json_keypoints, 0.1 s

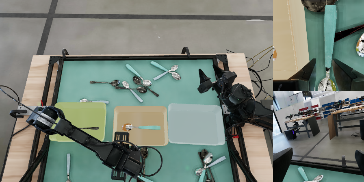R 188 -319 196, 90 43 1, 42 -87 -26, 80. L -159 61 65, 21 -12 -97, -97 6 -22, 21. Camera -290 -16 1016, 42 2 -91, 0 -100 -2
{"right": {"points": [80.0, -370.3, 195.6, 167.3, -275.1, 209.2, 209.1, -361.9, 183.2]}, "left": {"points": [-184.6, 74.9, 181.0, -179.0, 62.4, 60.1, -139.0, 59.7, 69.2]}}

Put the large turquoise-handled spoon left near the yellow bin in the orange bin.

{"right": {"points": [79.9, -370.3, 195.5, 167.3, -275.0, 209.1, 209.0, -361.9, 183.2]}, "left": {"points": [-184.5, 74.8, 173.0, -179.4, 64.1, 51.7, -138.5, 61.0, 61.0]}}
